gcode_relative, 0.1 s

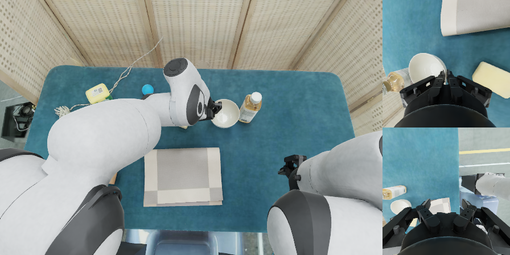R 321 -246 308, -4 2 -100, -100 1 4, 85. L 609 -61 93, 4 -36 -93, -9 93 -36, 6. Camera 256 -20 862, 36 3 -93, 10 -99 0

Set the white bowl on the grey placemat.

T2 G91 G1 X-0.1 Y0.3 Z0.2 A0.2 B0.1 C0.1 S0.0
